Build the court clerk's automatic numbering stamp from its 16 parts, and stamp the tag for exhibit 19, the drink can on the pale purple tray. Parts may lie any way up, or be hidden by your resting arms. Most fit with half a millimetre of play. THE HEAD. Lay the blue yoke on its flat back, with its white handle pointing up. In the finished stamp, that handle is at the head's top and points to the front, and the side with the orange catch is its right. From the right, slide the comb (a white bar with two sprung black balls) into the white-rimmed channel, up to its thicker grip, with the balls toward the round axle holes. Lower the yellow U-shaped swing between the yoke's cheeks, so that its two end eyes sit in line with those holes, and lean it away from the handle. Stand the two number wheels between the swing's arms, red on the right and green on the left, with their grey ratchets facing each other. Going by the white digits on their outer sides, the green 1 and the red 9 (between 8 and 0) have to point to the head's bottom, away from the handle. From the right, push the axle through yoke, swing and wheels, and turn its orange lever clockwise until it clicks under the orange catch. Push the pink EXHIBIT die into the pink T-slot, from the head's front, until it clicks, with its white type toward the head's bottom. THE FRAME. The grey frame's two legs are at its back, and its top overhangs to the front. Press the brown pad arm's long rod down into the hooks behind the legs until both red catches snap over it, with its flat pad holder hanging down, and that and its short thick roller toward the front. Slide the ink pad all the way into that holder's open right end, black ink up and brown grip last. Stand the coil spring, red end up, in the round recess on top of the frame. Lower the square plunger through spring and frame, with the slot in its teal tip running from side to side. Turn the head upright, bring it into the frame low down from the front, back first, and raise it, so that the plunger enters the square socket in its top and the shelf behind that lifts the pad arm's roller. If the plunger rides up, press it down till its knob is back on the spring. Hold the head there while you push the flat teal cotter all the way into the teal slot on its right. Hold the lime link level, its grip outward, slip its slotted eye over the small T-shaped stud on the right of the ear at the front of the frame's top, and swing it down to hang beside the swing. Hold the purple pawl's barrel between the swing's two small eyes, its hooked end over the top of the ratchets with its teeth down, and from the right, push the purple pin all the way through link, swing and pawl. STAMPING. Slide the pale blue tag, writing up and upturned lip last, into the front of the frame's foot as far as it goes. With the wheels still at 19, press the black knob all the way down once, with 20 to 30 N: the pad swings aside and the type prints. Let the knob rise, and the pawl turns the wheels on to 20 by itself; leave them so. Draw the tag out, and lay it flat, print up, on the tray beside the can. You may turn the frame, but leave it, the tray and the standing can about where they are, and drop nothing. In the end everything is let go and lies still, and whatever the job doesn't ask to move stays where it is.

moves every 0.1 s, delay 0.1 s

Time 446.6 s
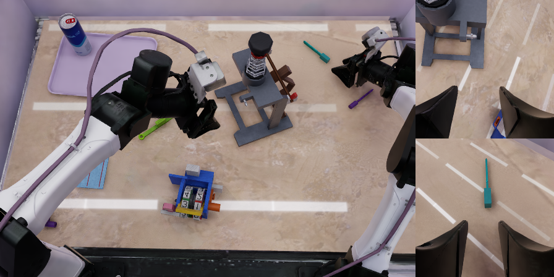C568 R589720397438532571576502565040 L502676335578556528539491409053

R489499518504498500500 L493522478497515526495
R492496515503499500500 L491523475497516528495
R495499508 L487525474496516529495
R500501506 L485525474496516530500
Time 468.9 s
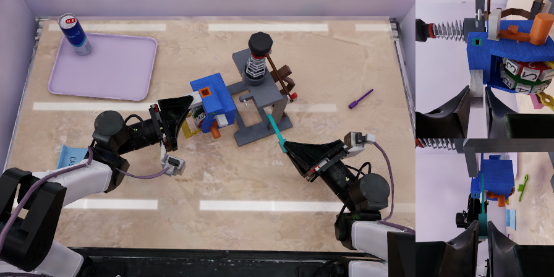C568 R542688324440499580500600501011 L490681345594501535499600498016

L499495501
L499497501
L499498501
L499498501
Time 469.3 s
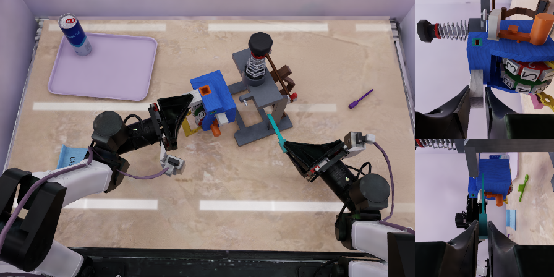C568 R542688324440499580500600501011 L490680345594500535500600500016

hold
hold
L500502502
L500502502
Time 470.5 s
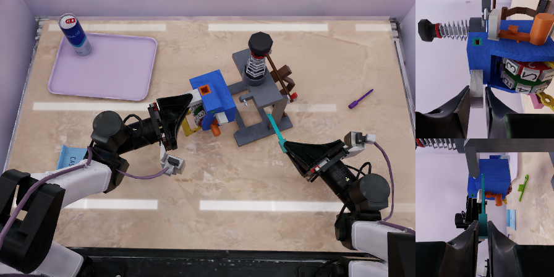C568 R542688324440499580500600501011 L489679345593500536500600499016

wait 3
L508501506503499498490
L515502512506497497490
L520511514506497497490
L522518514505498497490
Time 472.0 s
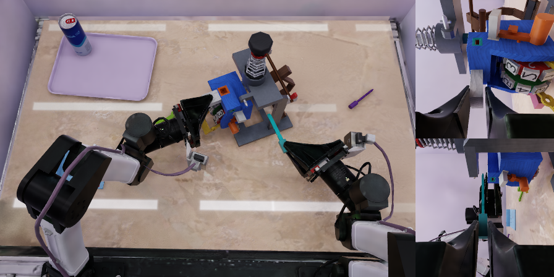C568 R542688324440499580500600501011 L501693352592500539500600500016

L514506503
L513506502
L513505501
L513503501
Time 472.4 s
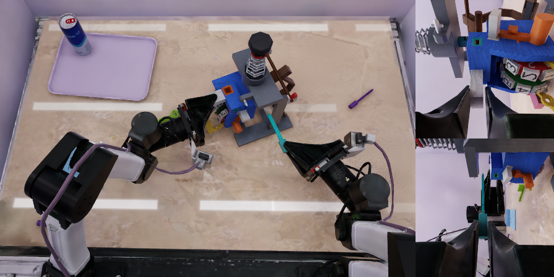C568 R542688324440499580500600501011 L504695353592501539499600499016

L513501500501502499490
L514501499502503499490
L514500499502503499490
L512502498501503499490
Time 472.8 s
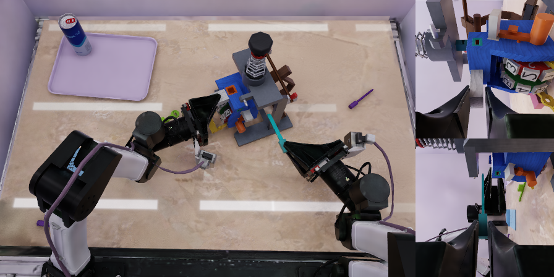C568 R542688324440499580500600501011 L506695353592500538500600500016

L510502497
L507502498
L507502498
L507502498
L507502498
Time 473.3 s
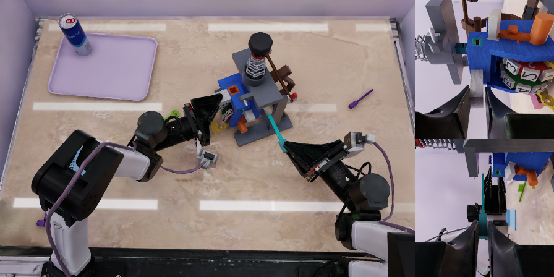C568 R542688324440499580500600501011 L507695353593500538500600500016

L506501498
L504499498
L502496498
L501495499
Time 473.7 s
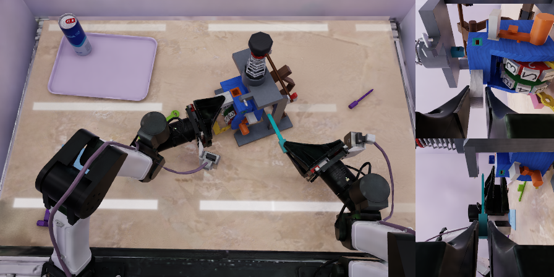C568 R542688324440499580500600501011 L508697353593501537499600499016

L501495499
L500496499
L501498499
hold
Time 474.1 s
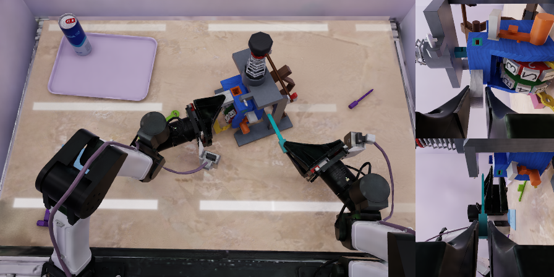C568 R542688324440499580500600501011 L508696353593499537500600501016

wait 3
L503502502
L506504504498499500490
L506504504
L507505504
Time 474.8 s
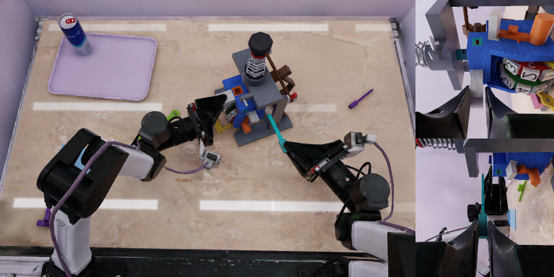C568 R542688324440499580500600501011 L510695353594499535501600502016

L505505505497498501490
L504505506497497501490
L505505506497497501490
L505506506497498501490
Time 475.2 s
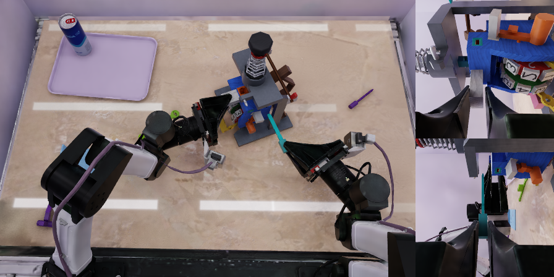C568 R542688324440499580500600501011 L513694353594497534502600503016

L505508506497498501490
L502507505497498501490
L500507505497497502490
L498507504497497502490
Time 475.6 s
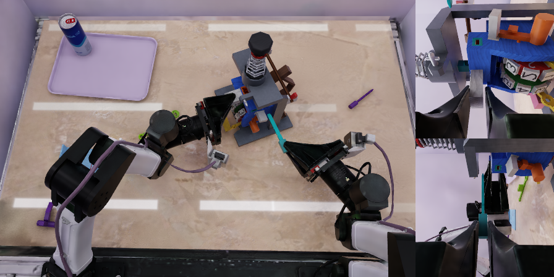C568 R542688324440499580500600501011 L515694353594497533502600503016

L498506504497497502490
L497506505497497502490
L497506505497497502490
L498505504497497501490
L498503503
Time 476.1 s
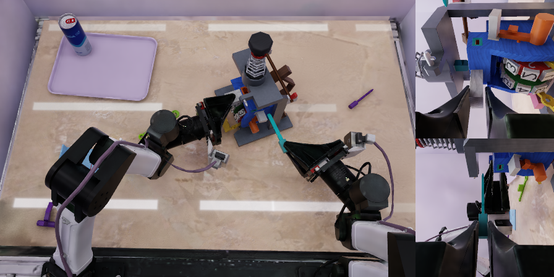C568 R542688324440499580500600501011 L514696354594499535501600501016

L499500502
hold
hold
L501498499
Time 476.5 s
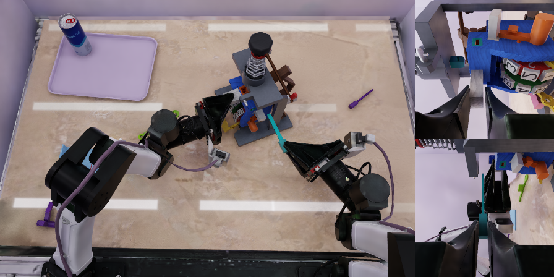C568 R542688324440499580500600501011 L514697355593500537500600500016

L501498499
L501498499
L500498499
L500498499
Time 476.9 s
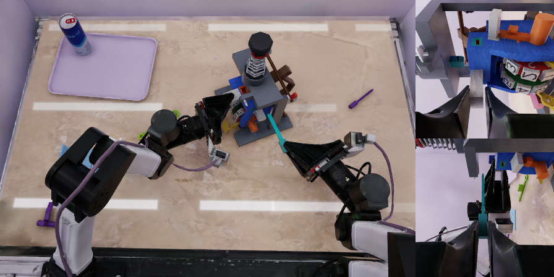C568 R542688324440499580500600501011 L514697355593500537500600499016

L500498499
L500498499
L504498501
L507499503
L507499503
L508502503
L507507503
L506509503497500502490
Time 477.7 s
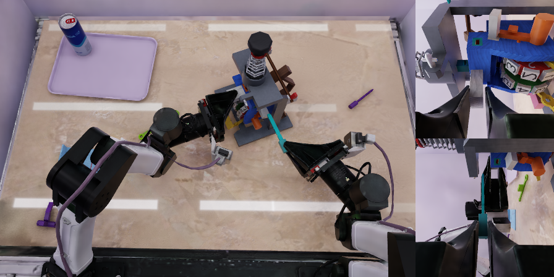C568 R542688324440499580500600501011 L516694355593498536502600502016

L506507504498500501490
L506505504
L504506504
L503506503
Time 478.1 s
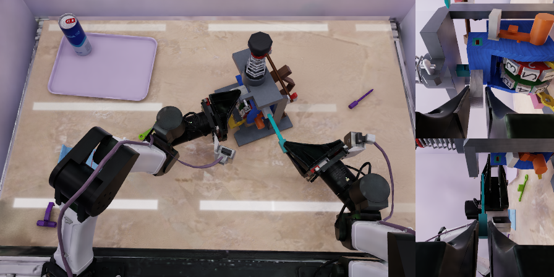C568 R542688324440499580500600501011 L518694356594498535502600501016

L501507502
L500507502
L500507502
L500507502
L500505501
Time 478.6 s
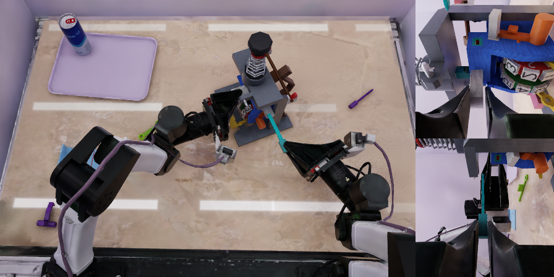C568 R542688324440499580500600501011 L519694356594498535502600501016

L500504501
hold
hold
hold
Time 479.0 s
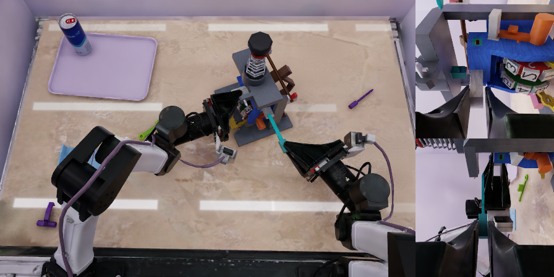C568 R542688324440499580500600501011 L519695356594499535501600500016

hold
L499495500501500500490
L498489501502499499490
L498492501
L499495501501499500490
L499497500
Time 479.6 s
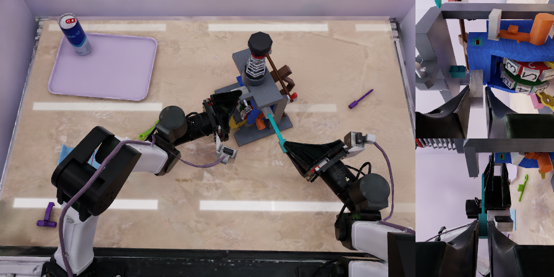C568 R542688324440499580500600501011 L519696356593499536501600499016

L499497500
L500496500
L500496500
L500496499
L500496499
L500496499
L500496499
L500496500
L499496500
L499497500
L499496500
L499497500
L499497500
L499490500
L500483499503500500490
L500482499
